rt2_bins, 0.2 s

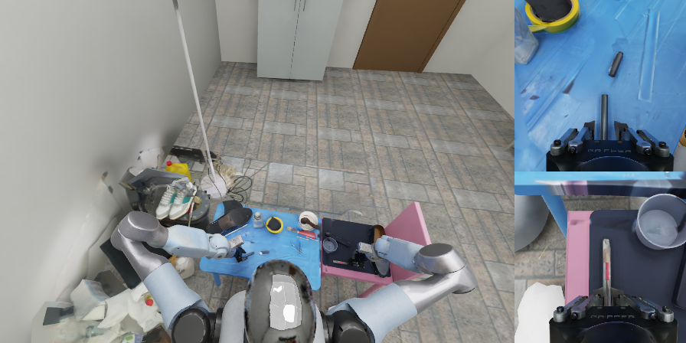R 338 -459 -22, 4 26 -96, 99 -15 0, 11. L 354 94 16, 17 -38 -91, -92 -40 0, 28. Camera -46 48 1253, 62 0 -79, 2 -100 2

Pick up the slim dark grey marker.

0 128 128 126 128 128 128 255 128 128 126 128 128 128 184
